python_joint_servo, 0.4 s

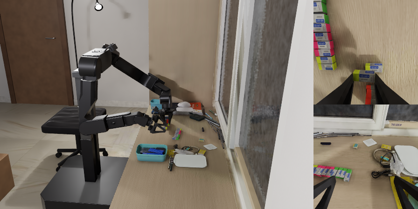R joints 4 6 -1 -106 -4 0 32, 446 -236 105, 94 -1 -34, 0 -100 3, 99. L joints 54 -11 -72 68 40 -44 -68, 451 -30 44, 8 -17 -98, -98 16 -11, 33. Camera 545 -1772 813, -9 94 -34, 100 9 0
right.servo_j([0.062, 0.101, -0.015, -1.848, -0.075, 0.006, 0.557])
right.gripper.move(0.099)
left.servo_j([0.943, -0.189, -1.258, 1.184, 0.703, -0.771, -1.182])
left.gripper.move(0.033)

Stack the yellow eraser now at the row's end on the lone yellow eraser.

left.servo_j([0.914, -0.216, -1.255, 1.243, 0.704, -0.749, -1.191])
left.gripper.move(0.026)
